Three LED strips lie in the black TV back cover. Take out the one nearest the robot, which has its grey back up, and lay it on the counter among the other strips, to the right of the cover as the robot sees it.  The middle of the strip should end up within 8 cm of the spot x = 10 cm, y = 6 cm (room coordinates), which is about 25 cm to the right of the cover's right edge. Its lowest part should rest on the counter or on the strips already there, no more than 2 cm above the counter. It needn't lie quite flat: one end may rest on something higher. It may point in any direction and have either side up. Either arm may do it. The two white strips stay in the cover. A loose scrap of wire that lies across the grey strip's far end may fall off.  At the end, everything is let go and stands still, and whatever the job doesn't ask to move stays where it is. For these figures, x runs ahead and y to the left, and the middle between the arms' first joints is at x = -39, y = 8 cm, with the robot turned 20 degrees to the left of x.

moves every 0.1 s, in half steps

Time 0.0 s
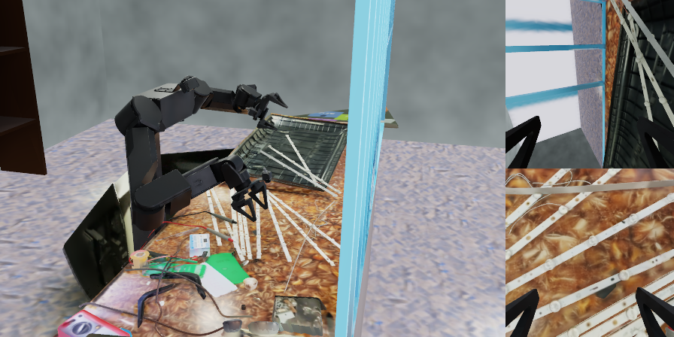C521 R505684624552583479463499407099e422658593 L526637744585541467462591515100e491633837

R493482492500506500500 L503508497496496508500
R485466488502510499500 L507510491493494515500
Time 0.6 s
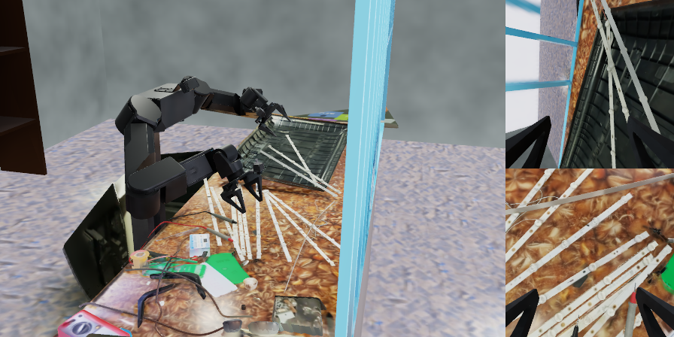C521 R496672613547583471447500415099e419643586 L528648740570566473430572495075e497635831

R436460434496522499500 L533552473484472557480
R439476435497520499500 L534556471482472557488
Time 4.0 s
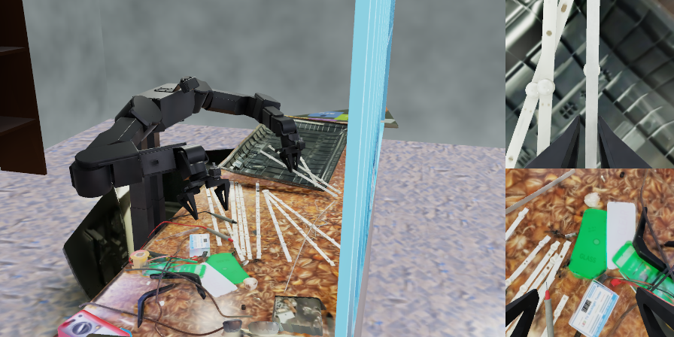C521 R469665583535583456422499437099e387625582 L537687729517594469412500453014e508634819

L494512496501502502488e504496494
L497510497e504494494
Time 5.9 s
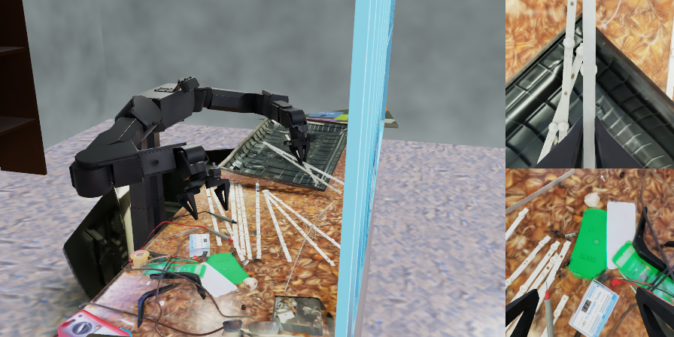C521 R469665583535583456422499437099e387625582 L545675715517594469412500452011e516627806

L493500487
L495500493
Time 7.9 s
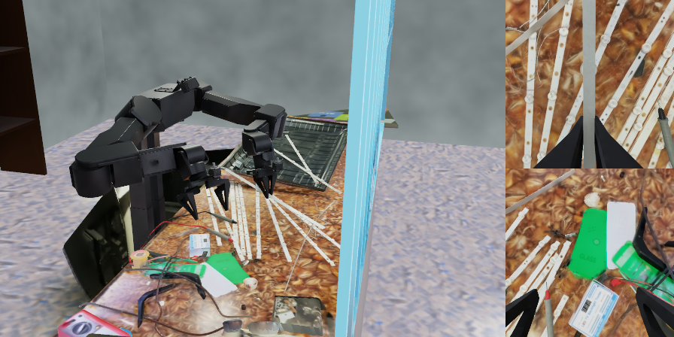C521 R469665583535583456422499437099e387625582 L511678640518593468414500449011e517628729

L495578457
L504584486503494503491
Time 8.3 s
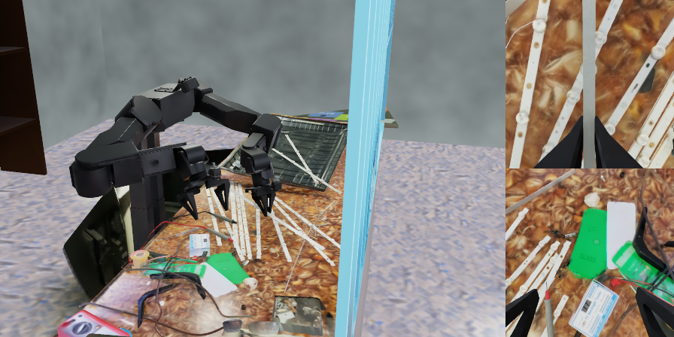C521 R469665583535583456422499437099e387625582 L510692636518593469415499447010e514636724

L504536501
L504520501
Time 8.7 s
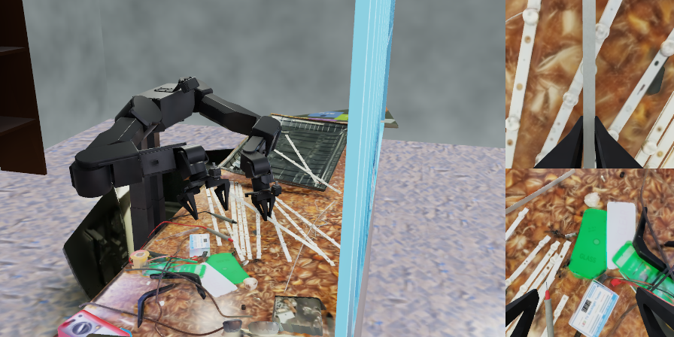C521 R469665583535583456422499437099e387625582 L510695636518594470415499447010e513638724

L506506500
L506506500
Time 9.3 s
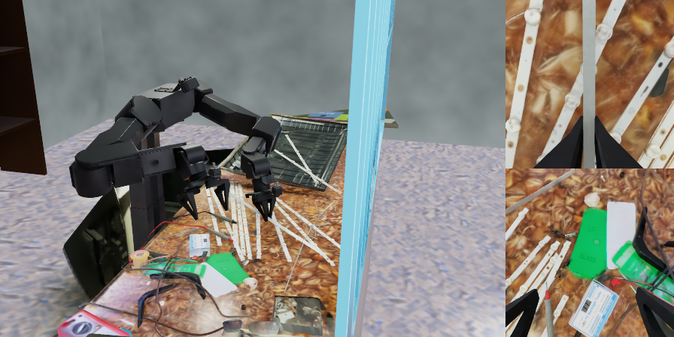C521 R469665583535583456422499437099e387625582 L511696636518594470415500447010e513638724

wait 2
L500498500500500500519
L500498500500500500519
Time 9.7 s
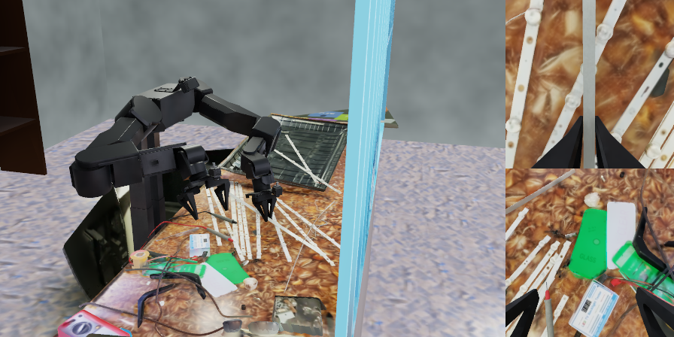C521 R469665583535583456422499437099e387625582 L511696636518594470415500447019e513638724

L500478500500500500515
L500460500
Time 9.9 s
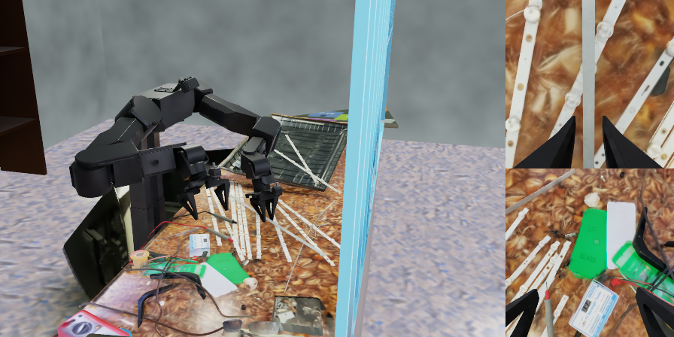C521 R469665583535583456422499437099e387625582 L511696637518594471416500446027e513638724

L495434504
L494408506
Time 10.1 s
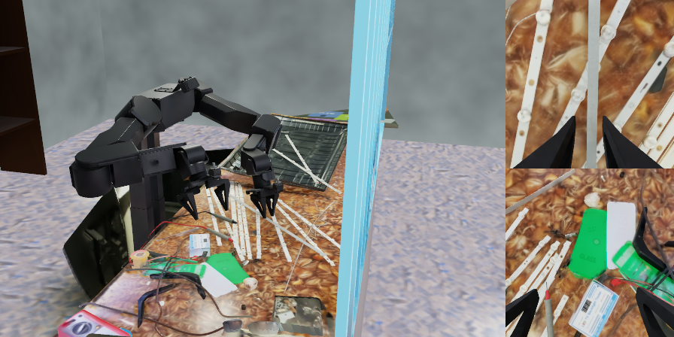C521 R469665583535583456422499437099e387625582 L511690637519594472416501446027e514635724

L484404514496504499500
L479416524
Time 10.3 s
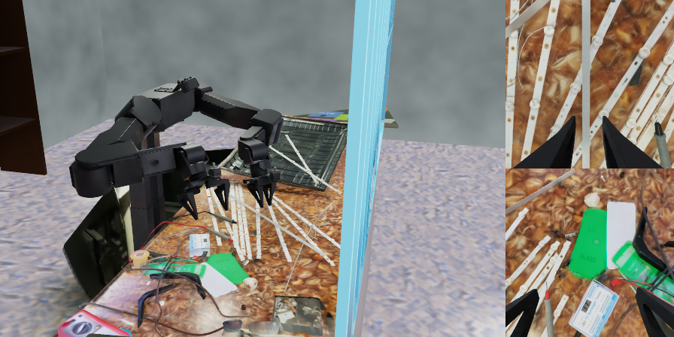C521 R469665583535583456422499437099e387625582 L508682638518594471416500446027e515629724

L484436531
L492444531
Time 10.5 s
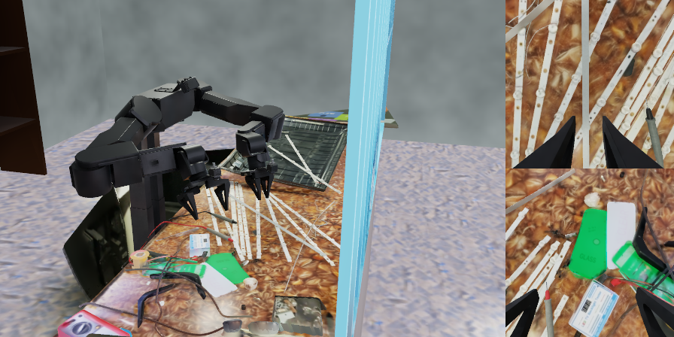C521 R469665583535583456422499437099e387625582 L507676640518594471415500447027e516626726

L494464519e510464518
L497480510e506474511
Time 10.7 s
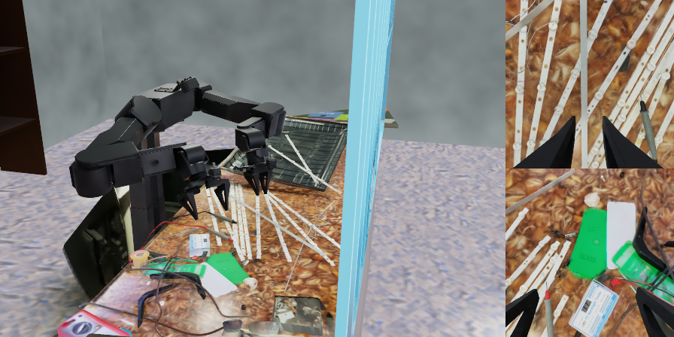C521 R469665583535583456422499437099e387625582 L506674641517594470415498447027e517624727

L505488509
L506498511
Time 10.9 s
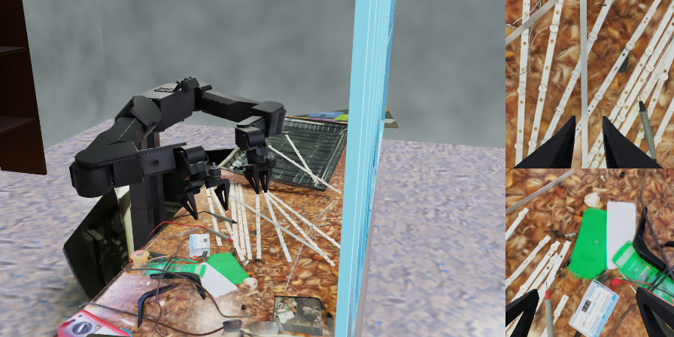C521 R469665583535583456422499437099e387625582 L506673641517594470415499447027e517623727

L503498509
L503496509
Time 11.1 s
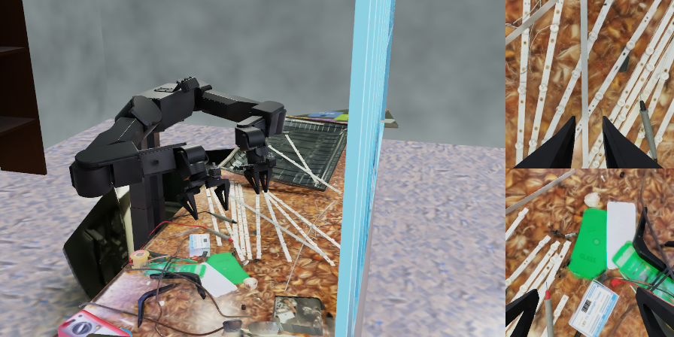C521 R469665583535583456422499437099e387625582 L506673642517594470415499447027e517623727

L505496507
L503496503
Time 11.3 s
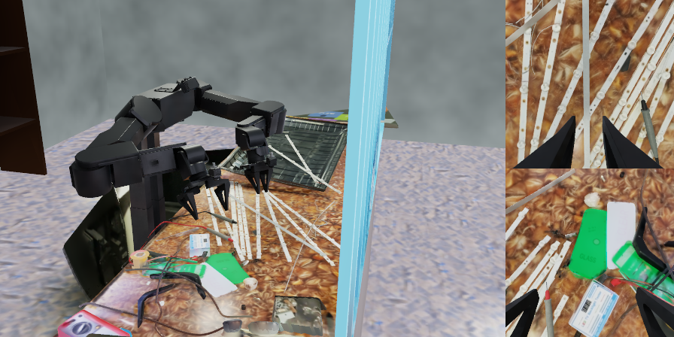C521 R469665583535583456422499437099e387625582 L506673642518594470415499447027e517623727

hold
hold
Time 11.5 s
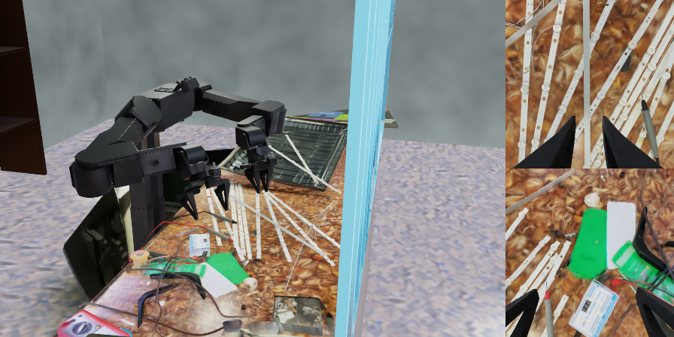C521 R469665583535583456422499437099e387625582 L506673642518594470415499447027e517622728

hold
hold
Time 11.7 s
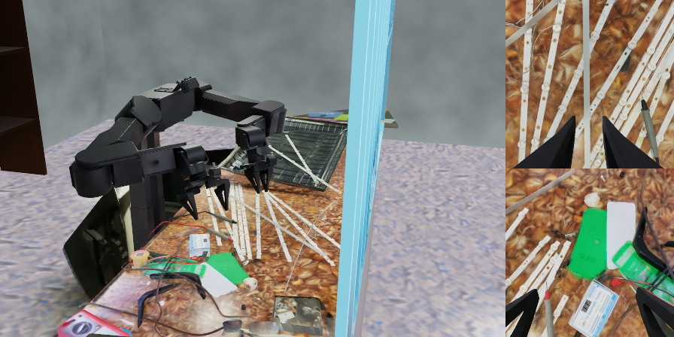C521 R469665583535583456422499437099e387625582 L506673642518594470415499447027e517622728

hold
hold
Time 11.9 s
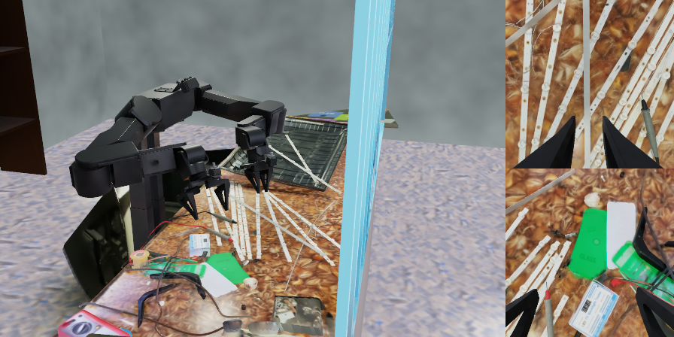C521 R469665583535583456422499437099e387625582 L506673642518594470415499447027e517622728

hold
hold
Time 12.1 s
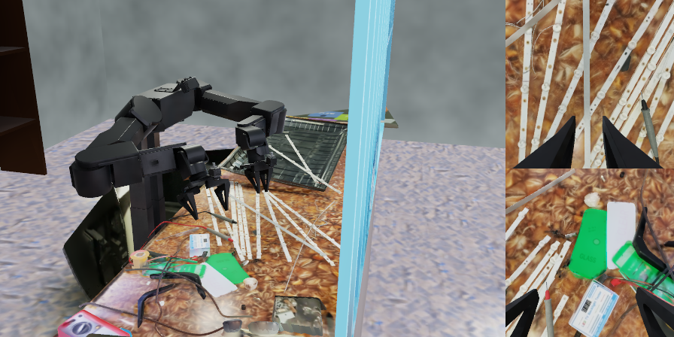C521 R469665583535583456422499437099e387625582 L506673642518594470415499447027e517622728

hold
hold
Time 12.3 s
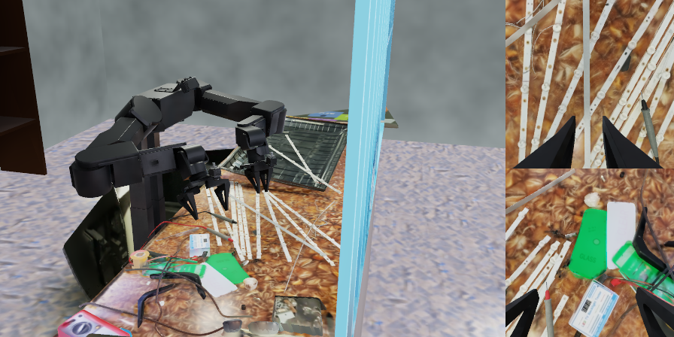C521 R469665583535583456422499437099e387625582 L506673642518594470415499447027e517622728

hold
hold
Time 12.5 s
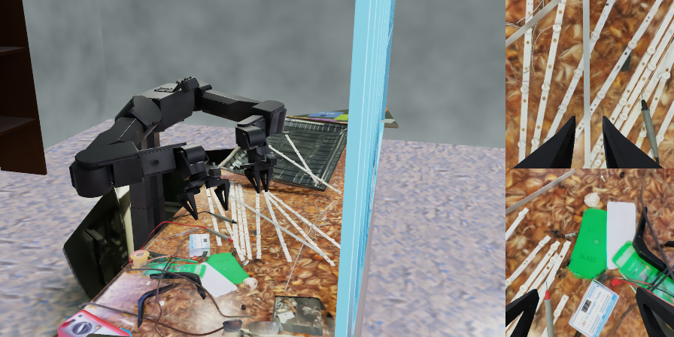C521 R469665583535583456422499437099e387625582 L506673642518594470415499447027e517622728

done
